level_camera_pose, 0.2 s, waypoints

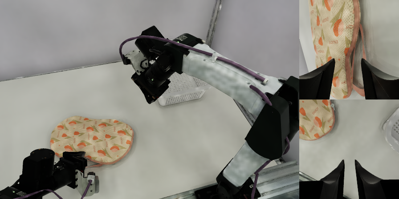R -1 521 438, -39 88 29, 60 0 80, 21. L -229 677 291, 54 59 60, -4 73 -68, 46. Camera 724, 0 77 64, 100 0 0
R500630360461588529560500580021 L443669323554559560496573432046

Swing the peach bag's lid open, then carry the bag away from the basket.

R500630360461588529560500580020 L445667324560551562498578437046
